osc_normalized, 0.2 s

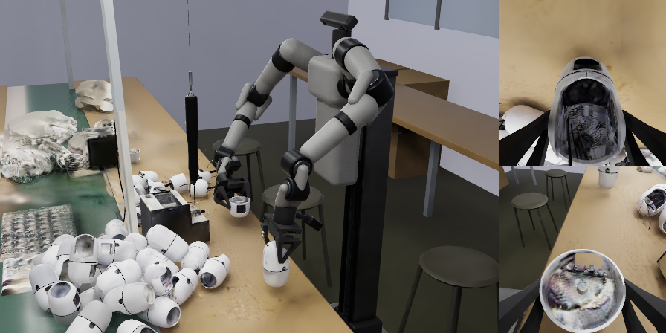R 338 10 75, -8 93 -35, 99 10 4, 69. L 382 425 114, 20 2 -98, -3 100 1, 67. Camera 930 1692 857, -33 -88 -34, -94 35 0

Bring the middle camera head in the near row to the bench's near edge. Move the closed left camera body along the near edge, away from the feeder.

[0.003, 0.001, -0.040, 0.005, 0.006, 0.000, -0.30, -0.002, 0.013, -0.017, -0.003, 0.000, -0.013, -0.25]
